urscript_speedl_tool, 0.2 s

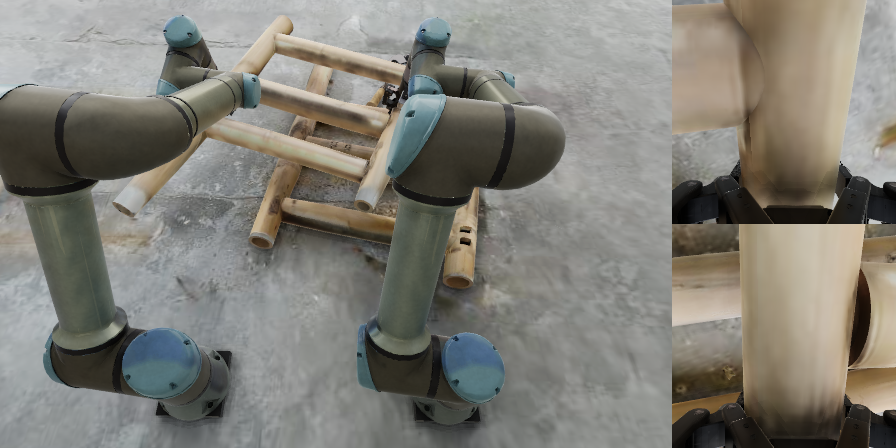R 213 831 875, -7 98 17, -93 -13 35, 71. L -322 827 908, 1 95 31, -90 -12 41, 76. Camera 952, 2 85 52, 100 -2 0

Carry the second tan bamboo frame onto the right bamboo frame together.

speedl(in_tool([-0.026, -0.052, -0.002, 0.00, 0.00, 0.00]), a=5) # right
rq_move(164) # right
speedl(in_tool([-0.029, -0.051, 0.001, 0.00, 0.00, 0.00]), a=5) # left
rq_move(150) # left
